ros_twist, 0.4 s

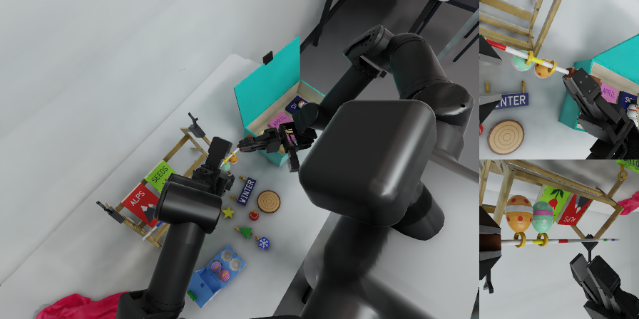R 377 -161 198, 67 74 0, 0 0 100, 18. L 353 -21 238, 9 -56 -82, -99 -17 0, 31. Camera 135 202 989, 26 -35 -90, -81 -58 0

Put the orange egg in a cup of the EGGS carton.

right_twist: {linear: {x: -0.007, y: 0.021, z: 0.001}, angular: {x: 0.00, y: 0.00, z: 0.20}}
right_gripper: {position: 0.000}
left_twist: {linear: {x: 0.005, y: -0.031, z: 0.000}, angular: {x: 0.00, y: 0.00, z: 0.00}}
left_gripper: {position: 0.032}
